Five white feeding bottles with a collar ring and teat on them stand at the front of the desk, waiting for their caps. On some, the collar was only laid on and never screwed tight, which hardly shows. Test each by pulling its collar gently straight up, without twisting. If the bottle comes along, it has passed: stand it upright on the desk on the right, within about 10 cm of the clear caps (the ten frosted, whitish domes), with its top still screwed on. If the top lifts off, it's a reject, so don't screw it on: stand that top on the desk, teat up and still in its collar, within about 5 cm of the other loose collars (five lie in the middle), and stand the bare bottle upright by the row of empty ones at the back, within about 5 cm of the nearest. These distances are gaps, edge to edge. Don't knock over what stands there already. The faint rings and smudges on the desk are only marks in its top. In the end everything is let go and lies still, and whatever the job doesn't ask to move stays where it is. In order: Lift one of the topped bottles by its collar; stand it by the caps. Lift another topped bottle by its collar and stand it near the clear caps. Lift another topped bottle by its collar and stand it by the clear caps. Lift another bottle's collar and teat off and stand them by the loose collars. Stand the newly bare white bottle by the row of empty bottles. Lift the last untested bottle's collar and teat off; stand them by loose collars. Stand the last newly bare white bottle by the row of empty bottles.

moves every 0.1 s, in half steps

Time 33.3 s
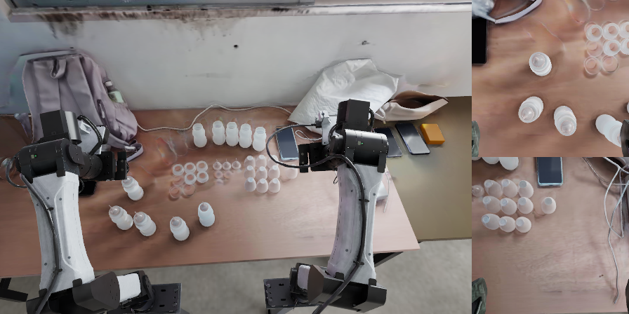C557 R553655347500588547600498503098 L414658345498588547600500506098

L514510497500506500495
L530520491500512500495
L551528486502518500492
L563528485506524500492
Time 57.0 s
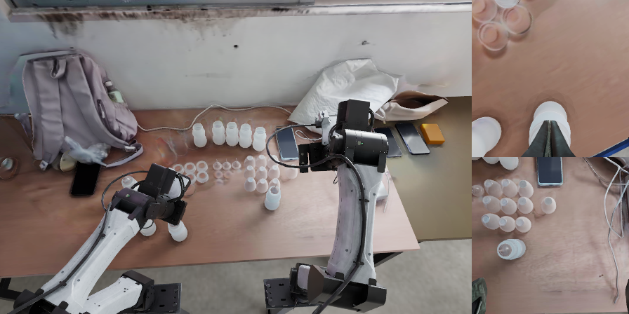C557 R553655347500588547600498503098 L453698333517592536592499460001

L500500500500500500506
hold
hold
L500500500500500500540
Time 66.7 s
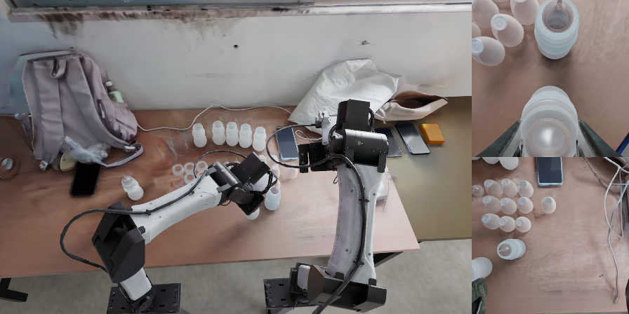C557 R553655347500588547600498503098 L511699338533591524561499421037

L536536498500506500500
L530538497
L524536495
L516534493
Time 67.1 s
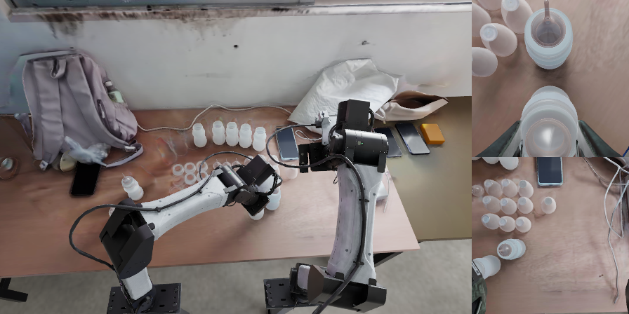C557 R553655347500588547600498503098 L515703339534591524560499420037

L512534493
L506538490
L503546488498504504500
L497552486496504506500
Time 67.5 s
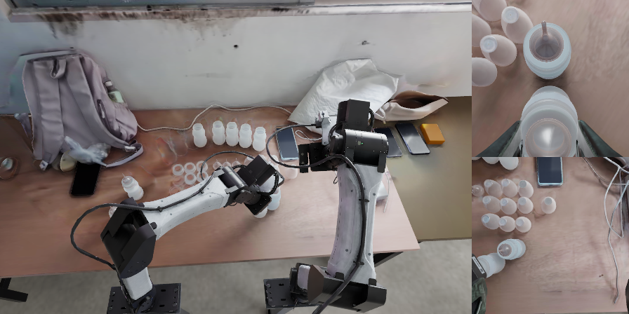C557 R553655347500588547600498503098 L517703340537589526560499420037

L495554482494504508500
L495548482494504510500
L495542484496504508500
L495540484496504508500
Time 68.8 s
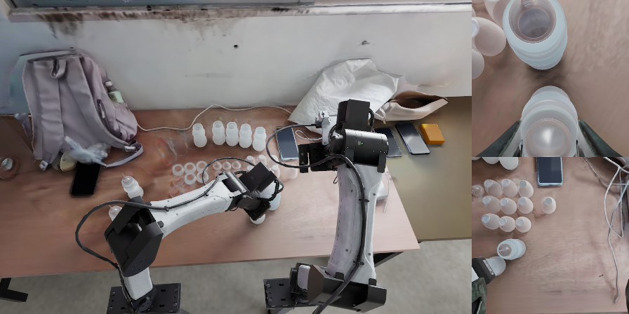C557 R553655347500588547600498503098 L516709338534591523559499419037

L500502500500500500531
L500502500500500500531
L498492498500500500517
L494484498
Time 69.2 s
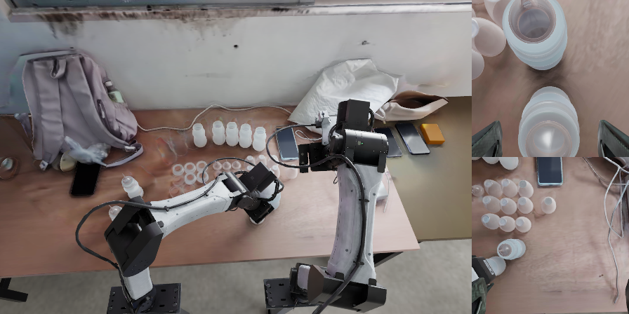C557 R553655347500588547600498503098 L516709338534591523558499419067

L486464495
L476446495500498500500
L462428502504494496500
L451414514508488490500
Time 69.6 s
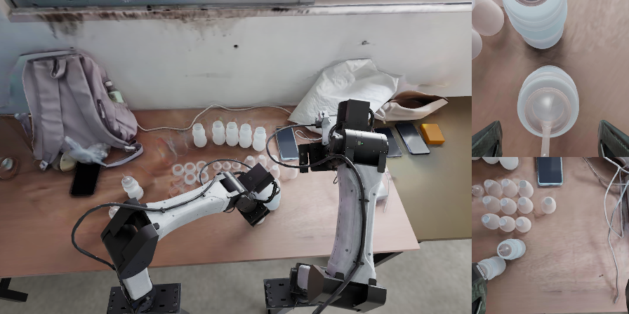C557 R553655347500588547600498503098 L512709335529594520559499419067

L437416521509484488500
L419436524506480492500
L409458520502478496500
L407466518500478498500
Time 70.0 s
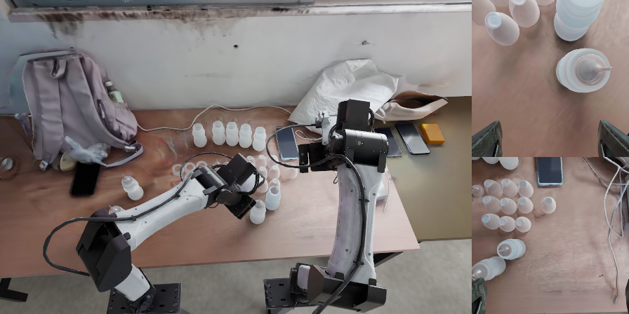C557 R553655347500588547600498503098 L500699338531592526566499425067

L409468516502478498500
L409468516502476498500
L409470516502476498500
L409472516502474498500
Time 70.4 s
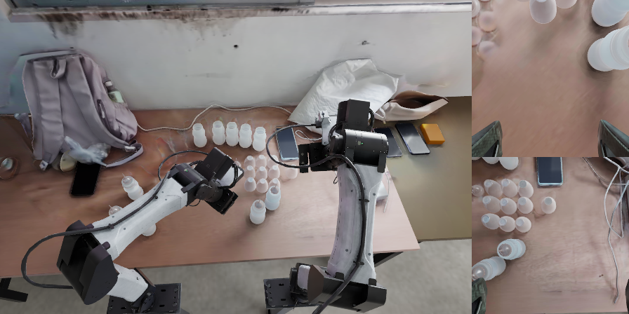C557 R553655347500588547600498503098 L486696341527592530575499434067

L409474516502474498500
L409476514502472498500
L409476514502472498500
L407478512502470498500
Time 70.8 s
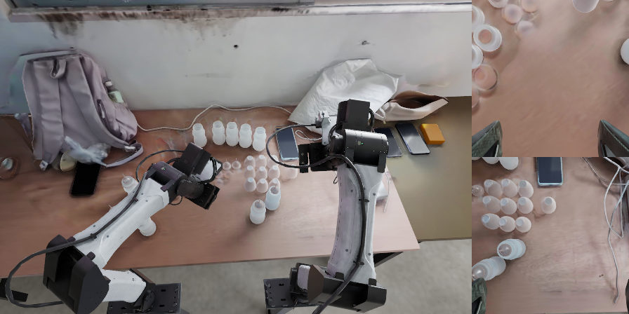C557 R553655347500588547600498503098 L473694344523591534584499446067

L407478512502470498500
L409480510502468500500
L409482510502468500500
L409484510502468500500
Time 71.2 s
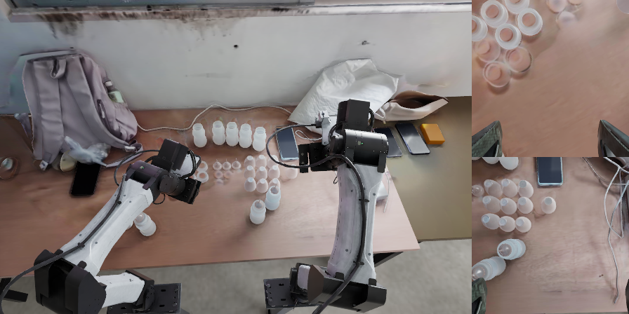C557 R553655347500588547600498503098 L459692347517591537592499461067

L407484510502466498500
L410484508502466498500
L410486506502466500500
L412488506502466500500
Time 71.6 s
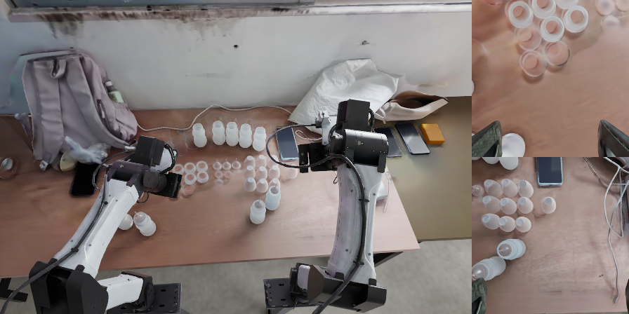C557 R553655347500588547600498503098 L446691350511591540597499477067

L410488504500466500500
L410490504500464500500
L412490506502466500500
L412490508502466500500
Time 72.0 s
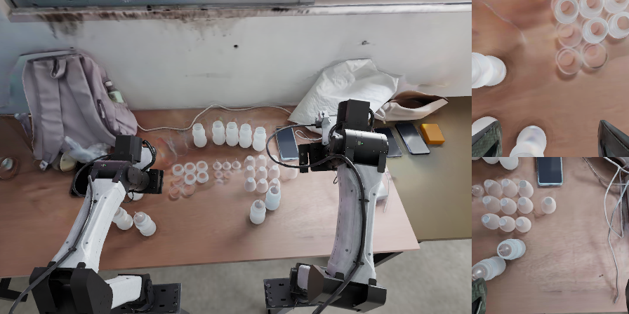C557 R553655347500588547600498503098 L431691352502591541600499497067

L413494510502466500500
L419496512502470500500
L439492513504476500500
L447490514506480500500
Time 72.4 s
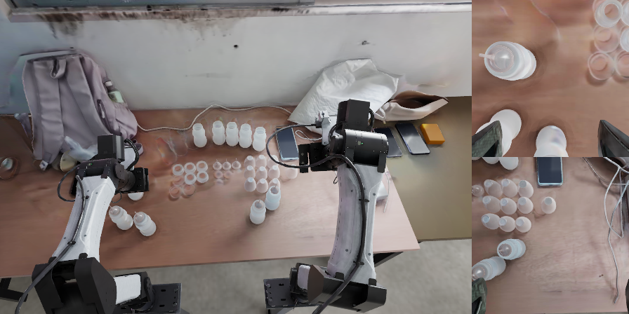C557 R553655347500588547600498503098 L419693353496592539599499512067

L453488512506482500500
L455490512506484500500
L461490510506486500500
L467488511506488500500
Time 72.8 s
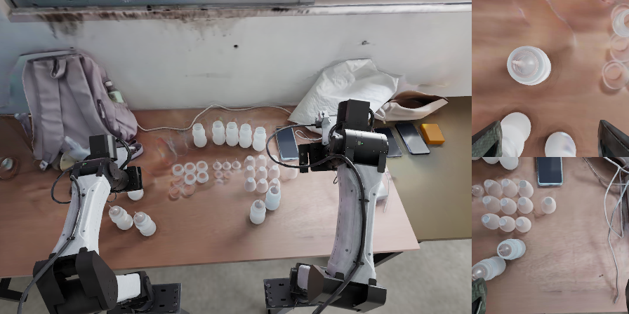C557 R553655347500588547600498503098 L414694354494592539598499518067

L472490507504488500500
L472490507504490500500
L472490509506490500500
L472488509506490500500
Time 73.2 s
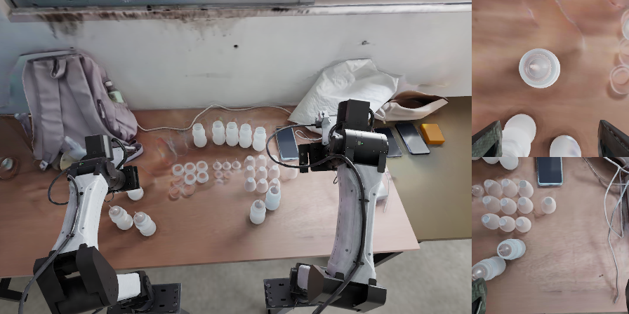C557 R553655347500588547600498503098 L411695355492592539598499522067

L476488505504490500500
L482488503504492500500
L486486505504494500500
L488486505506494500500
L488486505506494500500
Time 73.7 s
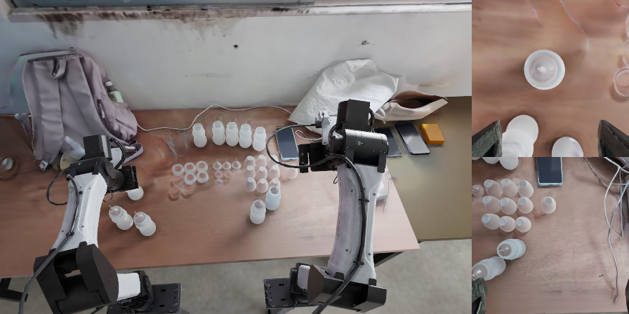C557 R553655347500588547600498503098 L410695355492592539597499523067

L488484503506494500500
L490486502
L494486504
L496486504
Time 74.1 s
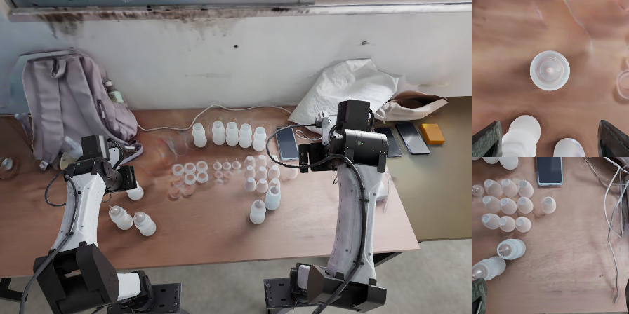C557 R553655347500588547600498503098 L409695355491592539597499525067

L498486504
L498486504
L500488504
L500492502
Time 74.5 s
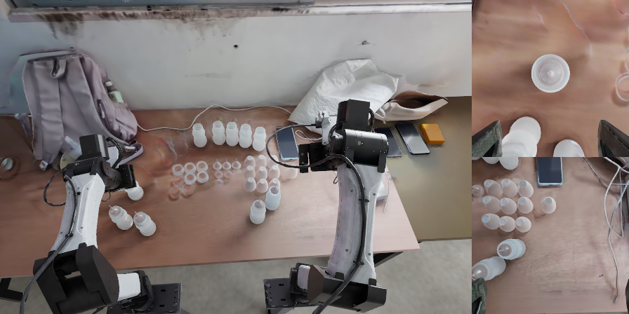C557 R553655347500588547600498503098 L408694355491591540597499526067

hold
hold
hold
L497514512
L495528524
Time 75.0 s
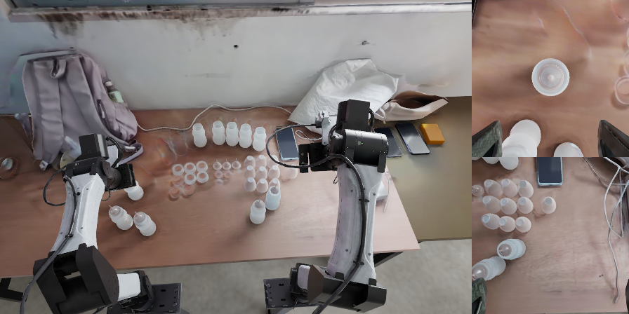C557 R553655347500588547600498503098 L408693356490590542597499526067

L490552536496502500500
L490578540490502500500
L493584532488502499500
L495584520486502497500
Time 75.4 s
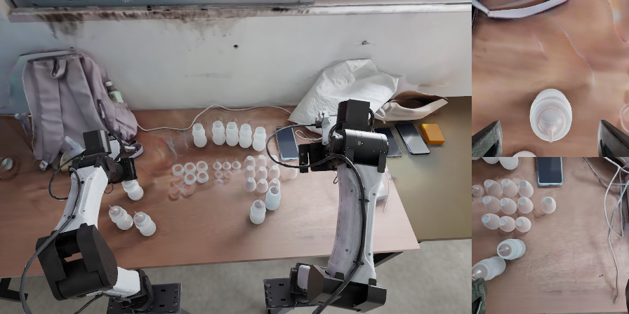C557 R553655347500588547600498503098 L406699366489588546597498526067

L500576500486502497500
L505574486484502497500
L505566478486502497500
L505560480486502497500
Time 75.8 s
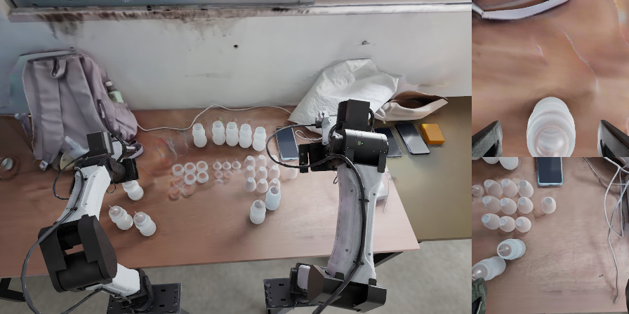C557 R553655347500588547600498503098 L405703368489588546597498526067

L507554478486502497495
L505548478486502497495
L505546478486502497492
L505544478486502497492
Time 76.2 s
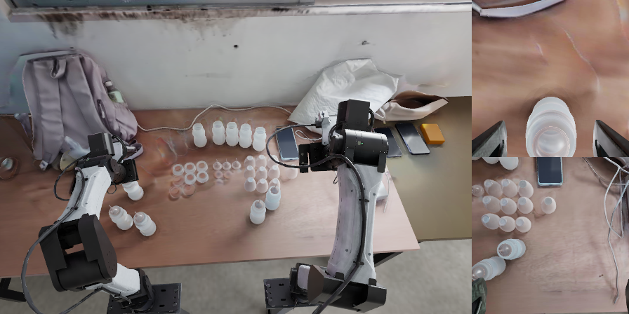C557 R553655347500588547600498503098 L405704368489588546597498526061

L505544478486502497492
L505544478486502497492
L505536484488502497492
L502520490494502500492
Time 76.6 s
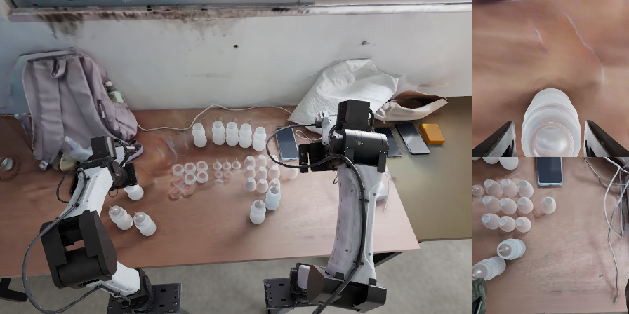C557 R553655347500588547600498503098 L406709366491591541597499526047

L500508496498502500492
L500502498498500502492
L500498500500500502492
L500498502500500500492
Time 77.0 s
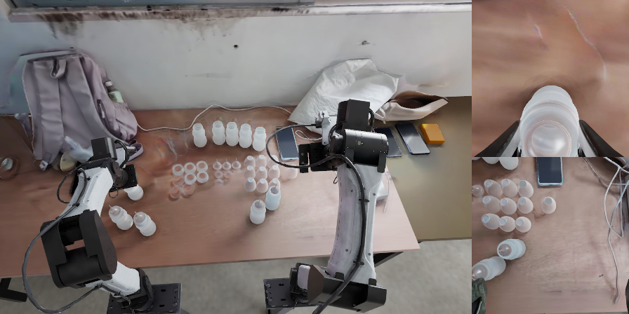C557 R553655347500588547600498503098 L406710365491591540597499525038

L502498502500500500492
L502498502500500500495
L502498502500500500495
L502492504500500500506
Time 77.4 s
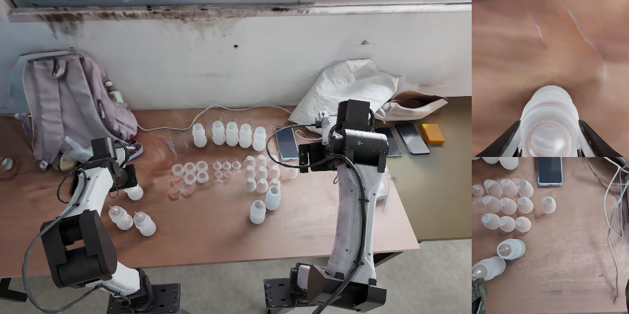C557 R553655347500588547600498503098 L406710365491591540597499525038

L500484508
L500472510
L499458514
L497436518
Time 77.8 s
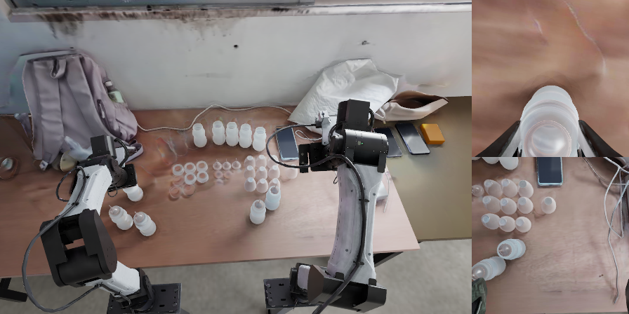C557 R553655347500588547600498503098 L406708364491592537597499525038

L497422522508500502500
L492420544508500502500
L487422563508500502500
L490444554508500502500
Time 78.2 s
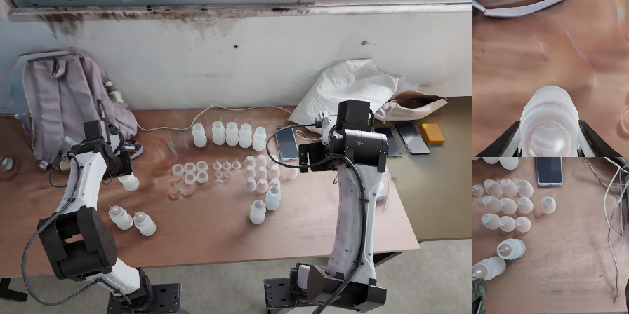C557 R553655347500588547600498503098 L405699369491592538597499525038

L495468530506500500500
L500480510
L500482510
L500482510
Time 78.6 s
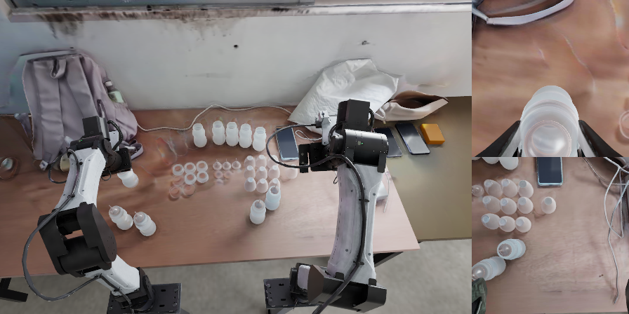C557 R553655347500588547600498503098 L404697372491592538597499525038

L500480510
L500484508
L502490504
hold
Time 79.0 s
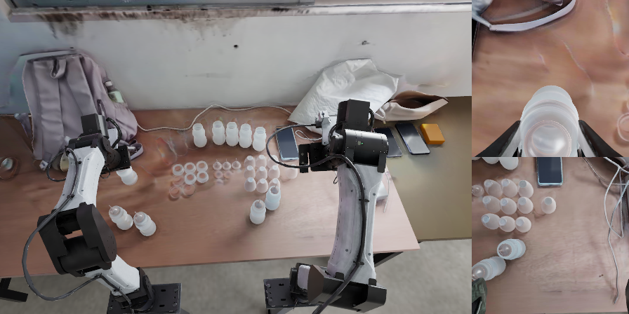C557 R553655347500588547600498503098 L404695373490591540597499525038

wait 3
L516494501500504500500
L532488499500510500500
L556484499502516500500
L572482499502522500500
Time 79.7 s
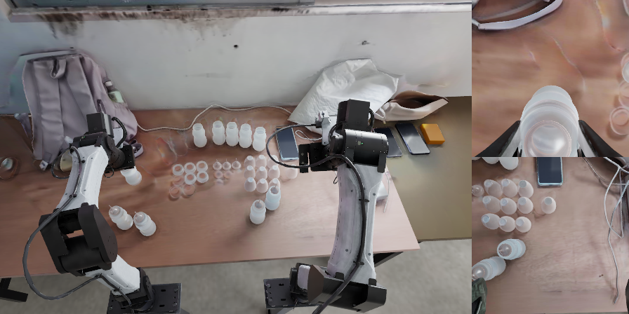C557 R553655347500588547600498503098 L409695373493592539598499520038

L582480496504524502500
L582478494506524502500
L582480492506524500500
L581486490504524500500
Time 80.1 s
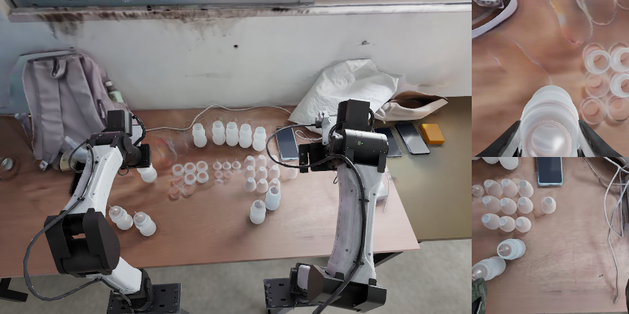C557 R553655347500588547600498503098 L422692373498591541600499507038

L581494488500524500500
L583496486500526500500
L581496488502526500500
L581496490502526500500
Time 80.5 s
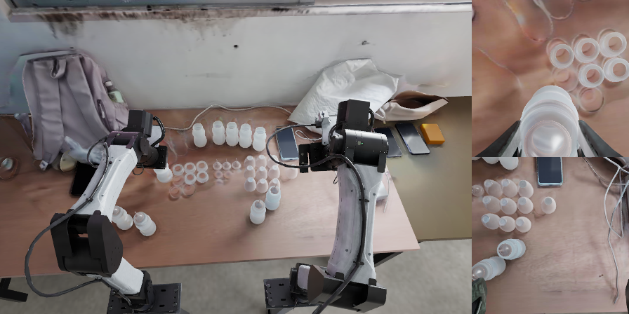C557 R553655347500588547600498503098 L436692372504591540600499493038

L581496490502526500500
L580496492502526500500
L580498494502524500500
L582500498502524500500
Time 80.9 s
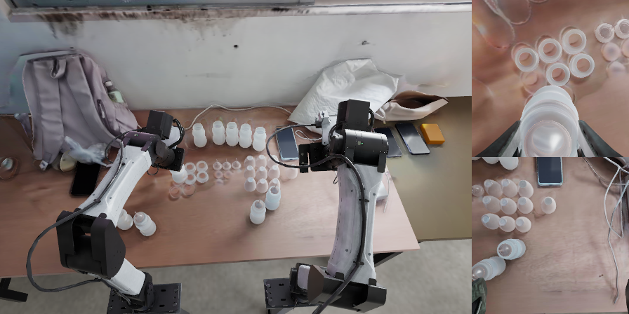C557 R553655347500588547600498503098 L451691371510591540597499477038

L582506498500524500500
L582508500500524500500
L582508500502524500500
L582510500502524500500
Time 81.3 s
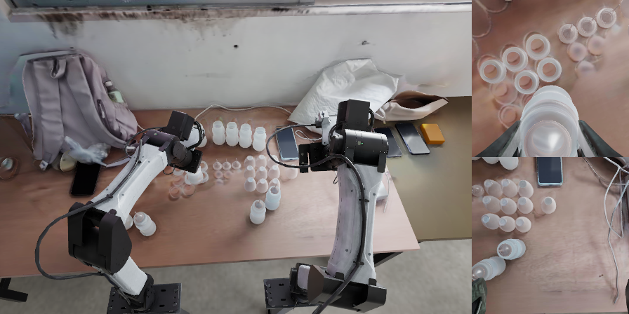C557 R553655347500588547600498503098 L465693369515591537594499465038

L582510502502522500500
L582512504502522500500
L584516504502522500500
L582520502502520498500
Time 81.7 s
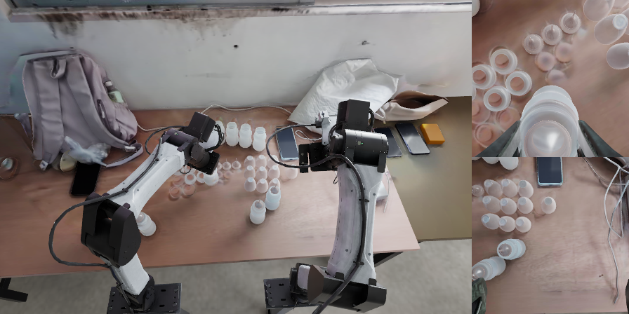C557 R553655347500588547600498503098 L478695369519592535589499454038

L578530502502520498500
L568534501502516500500
L550528500502512500500
L536530500502510500500
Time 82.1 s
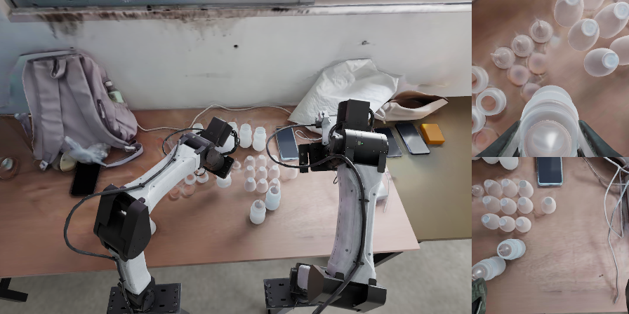C557 R553655347500588547600498503098 L488700369522592534585499447038

L524528503502506498500
L518536499
L512542493498506502500
L507546488496504504500
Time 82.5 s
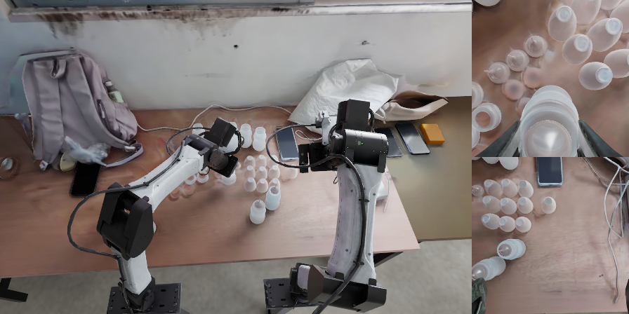C557 R553655347500588547600498503098 L491701371525590537584499446038

L501550486494504506500
L499550486494504504500
L497550486494504504500
L497548486494504504500
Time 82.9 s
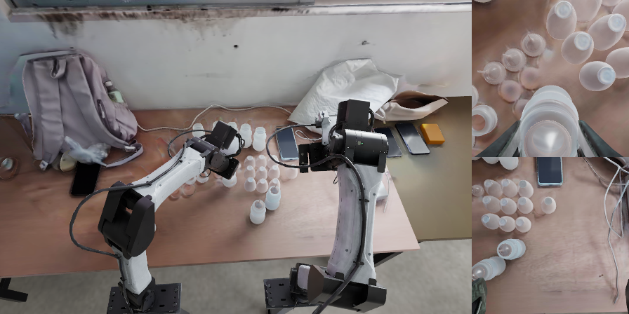C557 R553655347500588547600498503098 L492704371525590536584499445038

L497546486494504504500
L497540486494504504500
L497534484494504504500
L497532486496504504500
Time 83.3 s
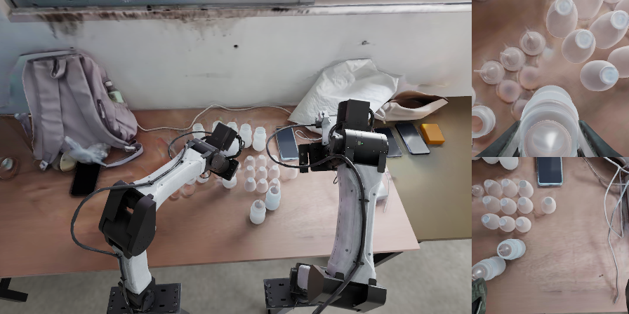C557 R553655347500588547600498503098 L492706371525590536584499445038

L497530486496504504500
L497530484496504504500
L497528486496504504500
L497522488496502504500
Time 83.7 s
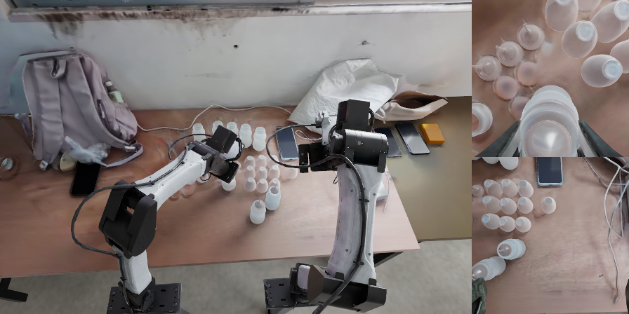C557 R553655347500588547600498503098 L491708370524591535583499445038

L500510494
L500508496
L500506498
L498504500
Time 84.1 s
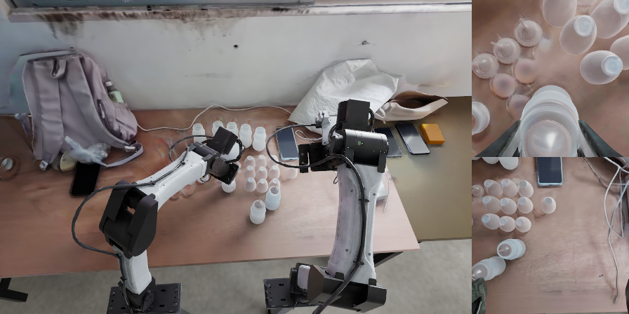C557 R553655347500588547600498503098 L491709369524591534583499444038

hold
hold
hold
L500500500500500500531
L500500500500500500531
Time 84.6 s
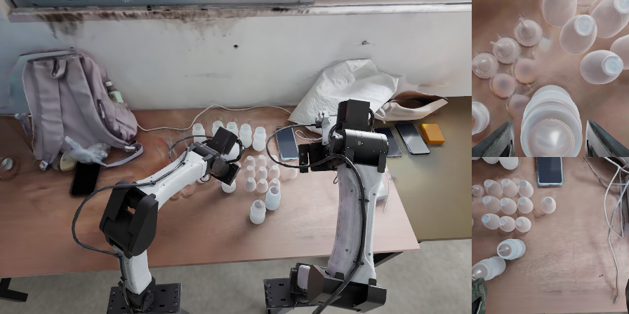C557 R553655347500588547600498503098 L491709369524591534583499444050

L498492498500500500517
L496482496
L488464489
L483446483
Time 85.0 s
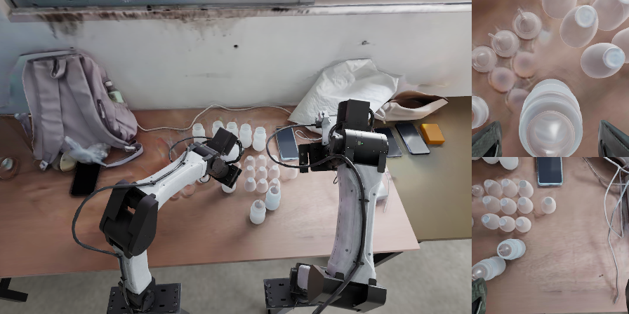C557 R553655347500588547600498503098 L490710367522593531583499444067

L467430476504496496500
L453416472510494492500
L438424463510492492500
L424444456504488496500
